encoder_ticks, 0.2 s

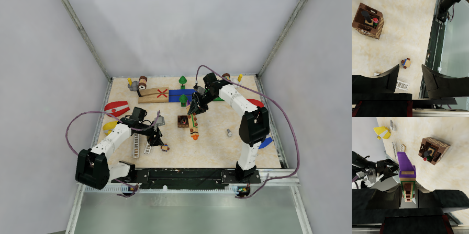R joints 23 109 96 -60 -43 21, 311 -41 185, -8 72 -69, 10 -68 -72, 31. L joints -18 70 44 -43 52 40, 179 126 120, -3 -82 -57, -91 -21 35, 66. Camera -156 12 972, 49 4 -87, 1 -100 -4
2305,3286,3138,1361,1559,2283,31,1844,2850,2547,1556,2637,2499,66

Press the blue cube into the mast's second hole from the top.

2307,3290,3141,1362,1579,2278,0,1832,2851,2501,1590,2690,2683,67
